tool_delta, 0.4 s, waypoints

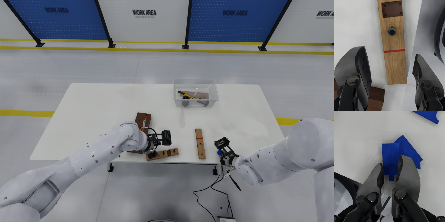R 299 795 233, -19 86 48, 90 -4 43, 19. L -53 736 244, 43 90 6, 12 1 -99, 54. Camera 808, -1 83 56, 100 1 0

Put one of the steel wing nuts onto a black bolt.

R500500500500500500496 L426461456489468543501
